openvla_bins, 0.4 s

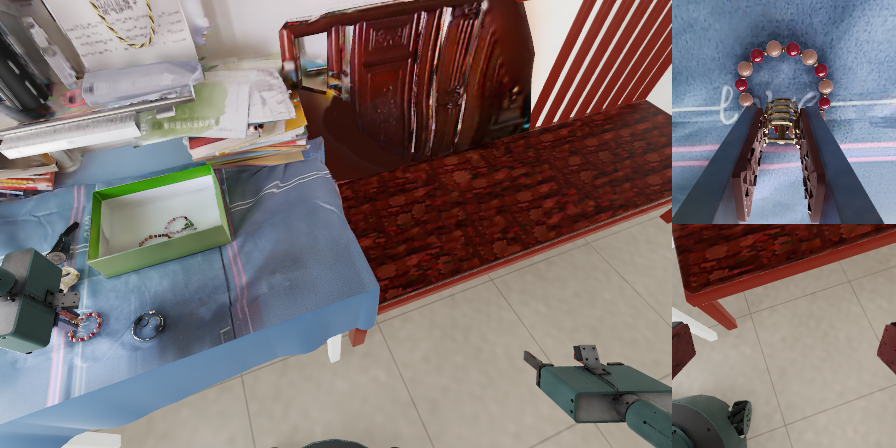R 406 248 591, -3 -6 100, 100 0 3, 86. L -512 186 615, -1 58 82, 31 78 -54, 15. Base. Camera 653, 0 -58 -81

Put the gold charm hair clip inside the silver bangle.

128 128 128 128 128 128 255 144 128 128 125 128 131 0 128 128 128
